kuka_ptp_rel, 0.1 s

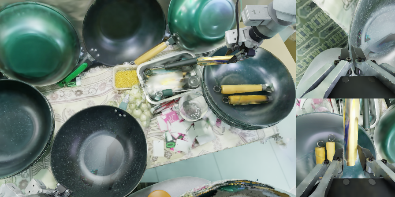R joints -91 -40 36 95 59 -9 -50, 462 -367 203, 12 22 -97, 97 -23 7, 27. L joints 149 -8 -92 -140 -153 6 -57, 236 266 82, 15 -17 -97, 58 -78 23, 7. Camera 140 34 939, 35 -12 -93, -33 -94 0

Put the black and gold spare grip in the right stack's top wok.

R: PTP_REL {A1 -0.44, A2 2.68, A3 -0.99, A4 -1.50, A5 -2.71, A6 1.91, A7 -0.65}
R: GRIP(0.0)
L: GRIP(0.0)
